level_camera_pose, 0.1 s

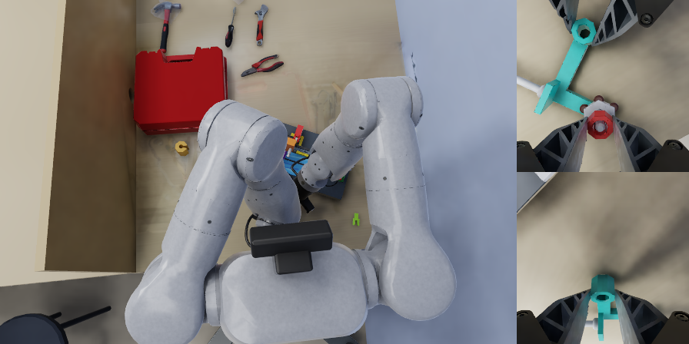R 79 1038 213, -43 84 -32, 58 -1 -82, 20. L 53 1021 131, 2 100 -1, 90 -3 -43, 22. Camera 1057, 0 95 30, 100 0 0
R520760303457584468558499418020 L513755283502600499590497457022

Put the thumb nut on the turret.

R519760304457585469558499419000 L514755283503600500590497457036
